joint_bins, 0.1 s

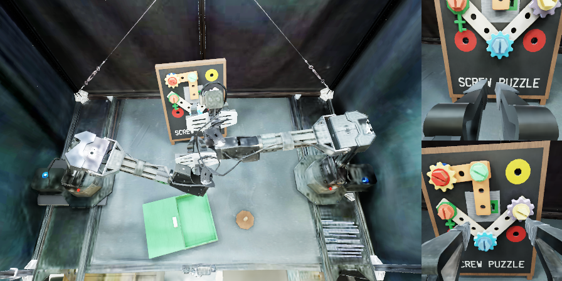R joints 3 11 -5 -71 81 98, 172 -12 312, 92 18 -34, 17 -98 -6, 59. L joints -11 30 -8 59 97 63, 109 28 182, 90 13 -42, 14 -99 -2, 6. Camera -286 -20 962, 44 -1 -90, -1 -100 0

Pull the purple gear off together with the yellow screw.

125 127 134 129 125 139 255 132 132 128 140 127 129 26
